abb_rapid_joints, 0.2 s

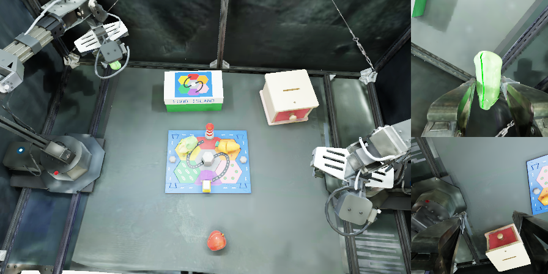R joints 23 -26 15 0 100 -51, -80 -267 281, 0 0 -100, 25 97 0, 59. L joints 69 -5 15 -1 80 121, 307 348 187, 0 0 -100, -59 80 0, 31. Camera -271 19 890, 41 1 -91, 5 -100 1
T_ROB_R: MoveAbsJ [22.9,-25.6,15.4,0.2,99.5,-51.3], vmax, fine, tool0;
T_ROB_R: g_MoveTo 59.3;
T_ROB_L: MoveAbsJ [68.5,-5.2,14.9,-0.7,80.1,121.1], vmax, fine, tool0;
T_ROB_L: g_MoveTo 30.9;

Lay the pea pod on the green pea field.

T_ROB_R: g_MoveTo 60.0;
T_ROB_L: MoveAbsJ [62.8,-10.8,19.0,-0.7,81.7,121.0], vmax, fine, tool0;
T_ROB_L: g_MoveTo 27.7;
